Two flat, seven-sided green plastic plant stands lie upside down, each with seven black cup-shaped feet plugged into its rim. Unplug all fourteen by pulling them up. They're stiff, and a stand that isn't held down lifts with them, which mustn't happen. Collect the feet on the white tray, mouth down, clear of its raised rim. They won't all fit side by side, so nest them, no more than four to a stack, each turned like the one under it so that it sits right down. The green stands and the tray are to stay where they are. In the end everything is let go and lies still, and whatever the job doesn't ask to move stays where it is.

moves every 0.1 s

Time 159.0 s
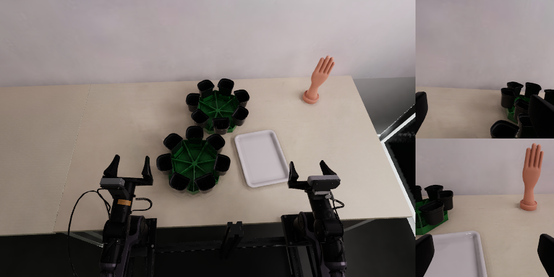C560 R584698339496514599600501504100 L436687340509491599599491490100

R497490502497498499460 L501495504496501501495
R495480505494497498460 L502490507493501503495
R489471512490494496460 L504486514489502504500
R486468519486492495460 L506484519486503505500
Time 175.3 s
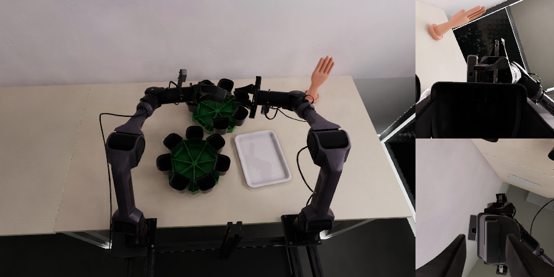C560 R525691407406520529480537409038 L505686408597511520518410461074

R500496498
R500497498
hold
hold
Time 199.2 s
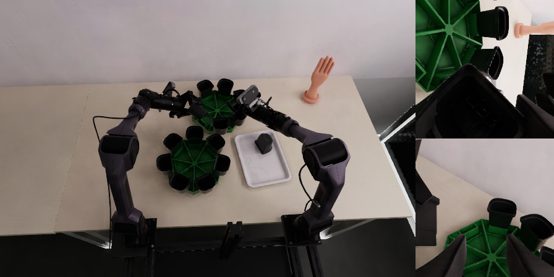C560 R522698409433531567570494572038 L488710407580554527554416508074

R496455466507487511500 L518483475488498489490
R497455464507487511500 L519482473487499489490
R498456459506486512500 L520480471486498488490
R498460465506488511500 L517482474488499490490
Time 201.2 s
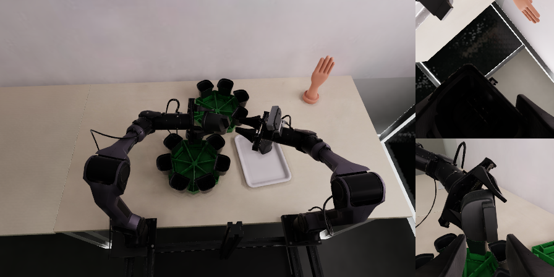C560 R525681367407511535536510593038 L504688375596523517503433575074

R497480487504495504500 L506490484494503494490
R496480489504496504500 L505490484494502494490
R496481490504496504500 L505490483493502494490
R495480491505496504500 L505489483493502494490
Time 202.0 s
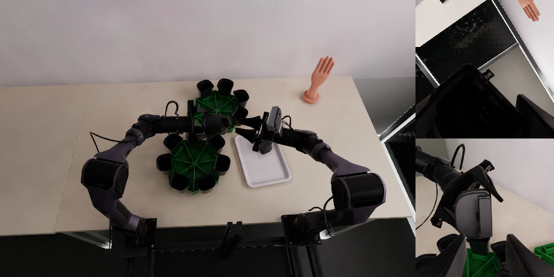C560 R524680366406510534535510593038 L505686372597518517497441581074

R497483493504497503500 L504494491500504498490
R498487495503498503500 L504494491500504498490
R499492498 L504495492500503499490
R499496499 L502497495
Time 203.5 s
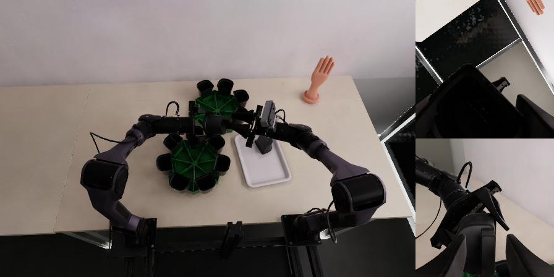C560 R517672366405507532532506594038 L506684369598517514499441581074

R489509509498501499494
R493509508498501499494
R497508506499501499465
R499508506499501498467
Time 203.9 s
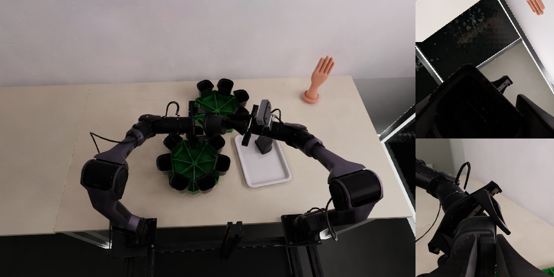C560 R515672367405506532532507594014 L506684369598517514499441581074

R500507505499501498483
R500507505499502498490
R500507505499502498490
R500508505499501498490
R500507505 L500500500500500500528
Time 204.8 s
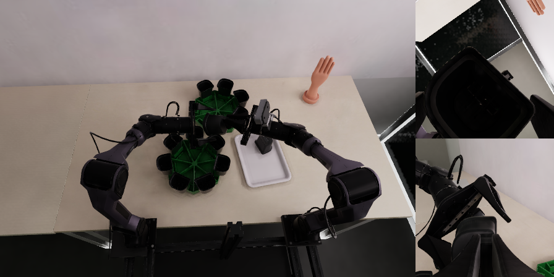C560 R515675369406509534534508594010 L506684369598517514499442581099

R500498497
R500498497
R507496492 L493504503
R515494488500498500490 L486507505500499500500
R522492500502504499490 L485515511503500505500
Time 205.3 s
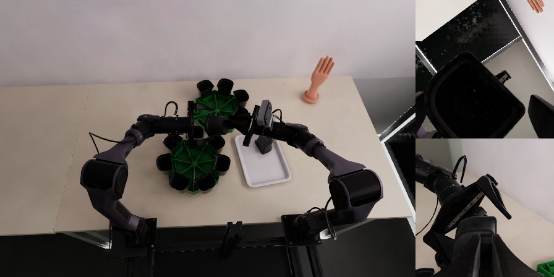C560 R517674368406509533533506594010 L504684370598516514499440580099

R525490513503511499490 L487523517506501511500
R525491527504518498490 L494528522510504515500
R525493537505523497490 L498528525513505517500
R527494542504525496490 L500528528515506518460
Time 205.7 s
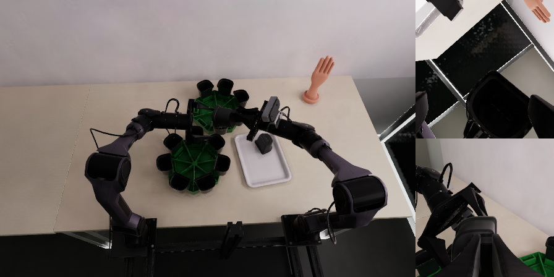C560 R524672375413510548548501588010 L503691376595528511511433573093

R529493543504526495490 L501528528515506518460
R531493540503526495490 L503528528516506518460
R533494538503527495490 L503527528516506518460
R535497534501526494490 L503526529516506517460
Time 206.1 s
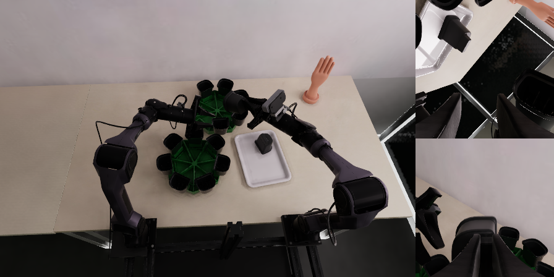C560 R533672389431514571571494571011 L504699384590542509529425560028

R537499531499525494490 L502526530516506517464
R538502526497524493490 L502525531517506517480
R539504522495524493490 L502524532517506517500
R539507517493523493490 L501522533518505516500
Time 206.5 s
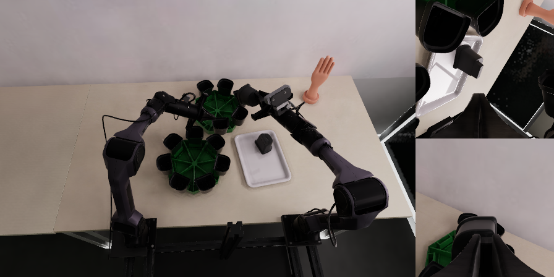C560 R545675397453523585586490550011 L505707393583555510546423543000

R540510513491522493490 L501521533518505515500
R539514507488521493490 L501520534518505515500
R538516502487520493490 L501519535518505515500
R536519496485518494490 L501517535518504515500
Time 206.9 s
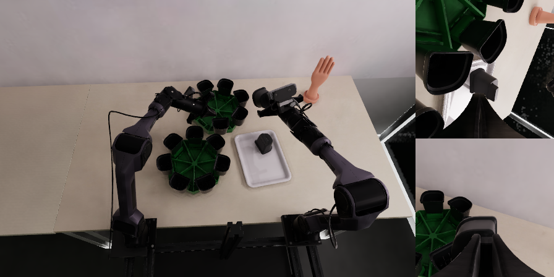C560 R556681400473536589593487533011 L507712401576563514559424528000

R535520492484517494490 L501516534518504514500
R531522487482515495490 L501514534518504513500
R528524482480513496490 L501513534518505513500
R523525477478511497490 L501512535519504513500
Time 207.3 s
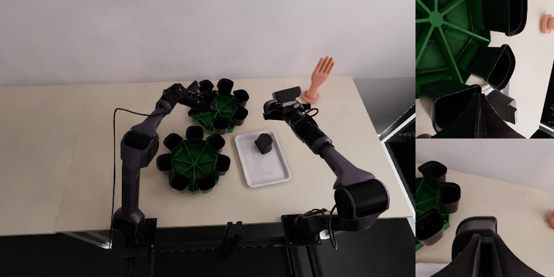C560 R568691396493558581597486518011 L508718411567571521571430508000

R520525473478509497490 L502510534519504513500
R515523469477507498490 L502508534519504512500
R513523466477506499490 L502507533518504512500
R509521463476504501490 L502505532518504512500
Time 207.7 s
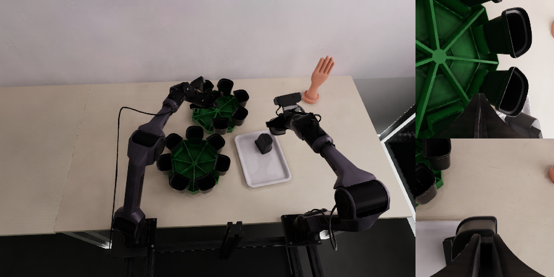C560 R572700386500578563598488515011 L509722420560574530579440492000

R506519463477503502490 L502504530517503511500
R503512472484502502490 L501501523514502508500
R500508476487501502490 L501500520512501506500
R500505479489500502490 L500498518510500505500
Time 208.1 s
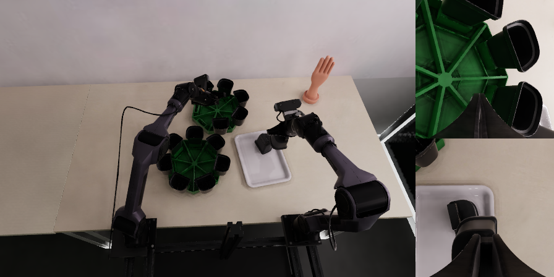C560 R572705377499588547598492517011 L510724425555575536583448482000

R499504479489500503490 L500497517510500504500
R499503482490500503490 L500497515509500504500
R500502485493500502490 L500497514508500503500
R500501488494500502490 L500497512507500502500
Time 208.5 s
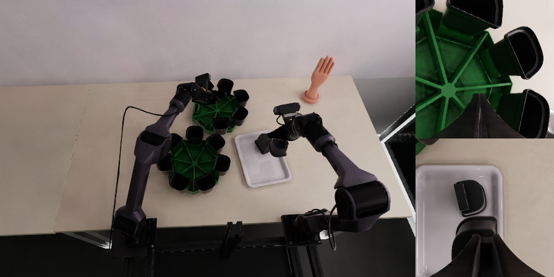C560 R571707372497593537598496519011 L511724428553575539585452478000

R500502490495500502490 L500496511507500502500
R500502490495500501490 L500496511506499502500
R500503490496501501490 L500496511506499502500
R500504490495501501490 L500496511506499502500
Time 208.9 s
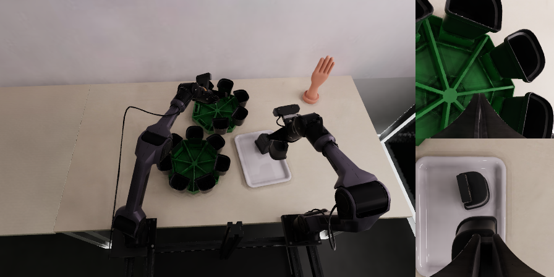C560 R570708369496594534598498519011 L511725429552575541586454475000

R500503492496501501490 L500496509505499501500
R500502493497500501490 L499496508505499500500
R501501495 L499496508504499500500
R501501495 L499496508504499500500
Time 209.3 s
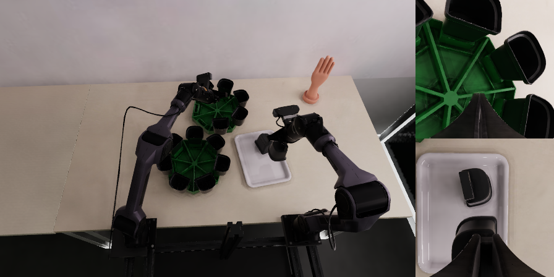C560 R570708369495595532598499520011 L511725430552575542586455474000

R502501495 L499496507503498500500
R502501496 L499496506503498500500
R502501496 L499497504
R501500497 L500498502
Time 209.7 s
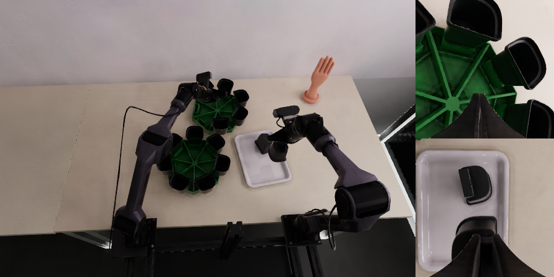C560 R570708368495595531598499520011 L511724432551574544586456474000

R501500498
hold
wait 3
R499498503
R498497506
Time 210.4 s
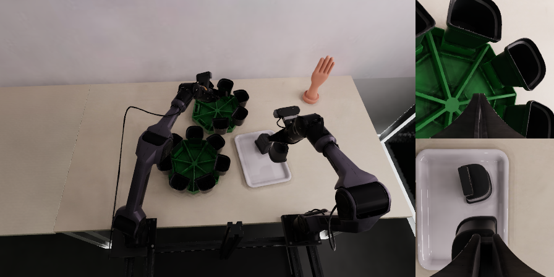C560 R570708367495595531598499519011 L511724432551574545586456474000

R498504509501500501490
R497512511
R498526510
R498536508
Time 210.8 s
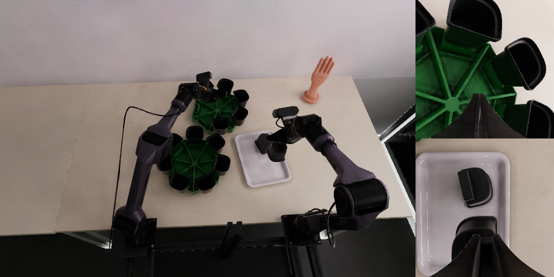C560 R570712369494595531598500519011 L511724431551574545586456474000

R499539505
R499536505
R499524505
R498520505
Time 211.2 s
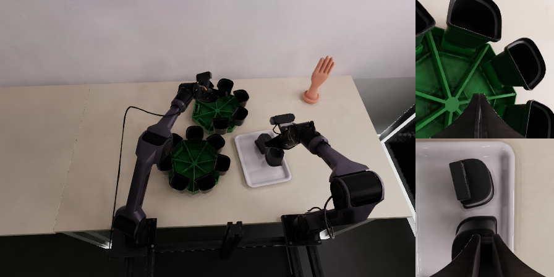C560 R570722369494595531598500519011 L511724431551574545586456474000

R498518505
R499518504
R499516503
R498514503
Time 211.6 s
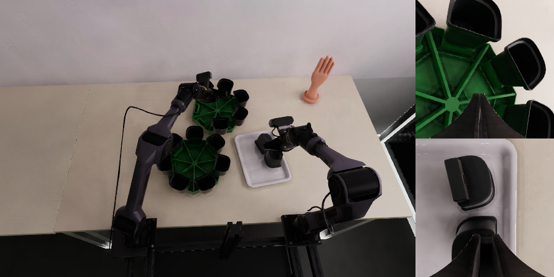C560 R570727370494595531598500519011 L511724431551574545586456474000

R498513503
R499511503
R499511503
R498511503
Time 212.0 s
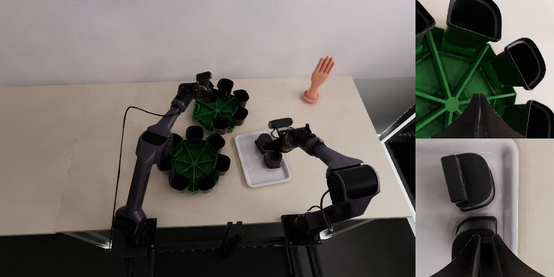C560 R570729370494595531598500519011 L511724431551574545586456474000

R498511503
R499508502
R499506502
R499504502
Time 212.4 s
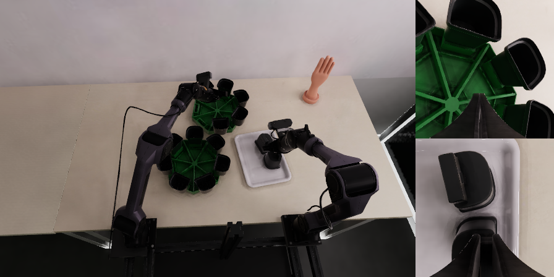C560 R570731370494595532598500519011 L511724431551574545586456474000

R498504502
R498504502
R499504502
R499503501
R499502501
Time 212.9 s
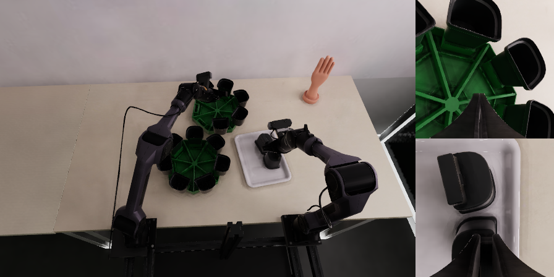C560 R570732370494595532598500519011 L511724431551574545586456474000

hold
hold
hold
hold
R500500500500500500520
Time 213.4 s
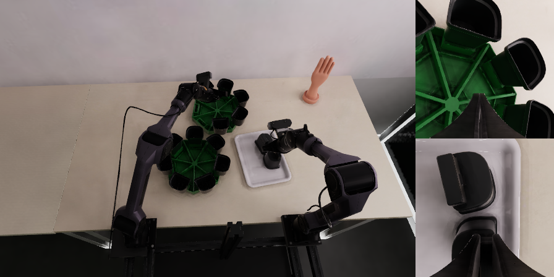C560 R570732370494595532598500519013 L511724431551574545586456474000

R500500500500500500520
R500492499500500500515
R500485498
R501471496
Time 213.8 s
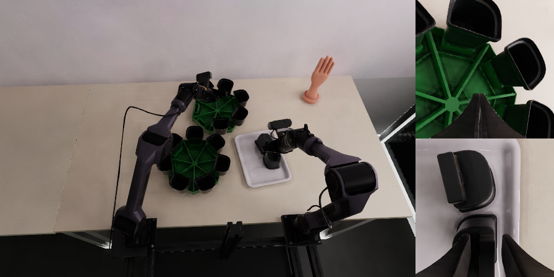C560 R570730370494595531598500519030 L511724431551574545586456474000

R501458495
R501460495
R497465507
R494469519500499500500
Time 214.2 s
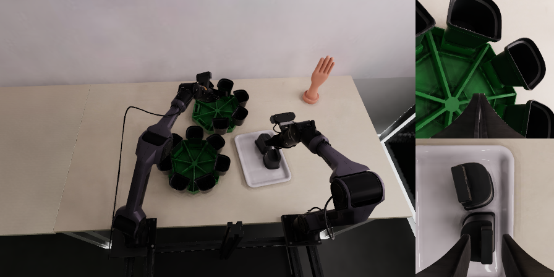C560 R570719371494595532598500519030 L511724431551574545586456474000

R492470525
R490481531499498500540
R488491534498498500540
R486496537498498499540
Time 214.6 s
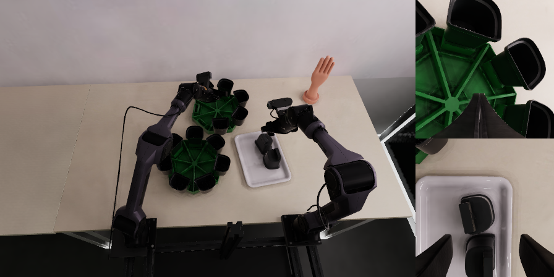C560 R566713383493594532598500521070 L511724431551574545586456474000

R485499538499498500522
R484499539500498500510
R485500539
R484501539502498500500
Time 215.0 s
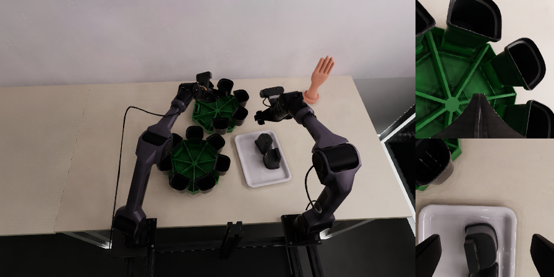C560 R561714397492594533597500522086 L511724431551574545586456474000

R483502538502498500500
R483502538503498500500
R483501539504498501500
R482501539504498501500
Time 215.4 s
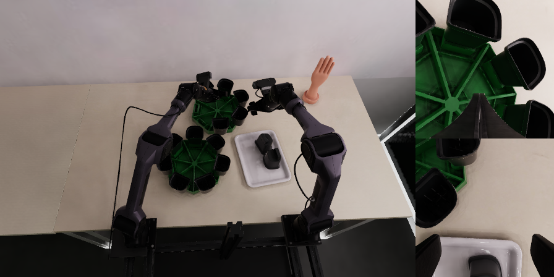C560 R556716410491593536597500524086 L511724431551574545586456474000

R482501538504498501500
R481500538505498501500
R480500537506497501500
R480500537506497501500
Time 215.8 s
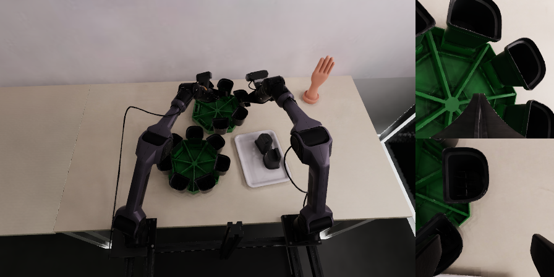C560 R550718424489590542596500527086 L511724431551574545586456474000

R480500535506497502500
R481500531506498502500
R484500525505498501500
R486500520504498501500
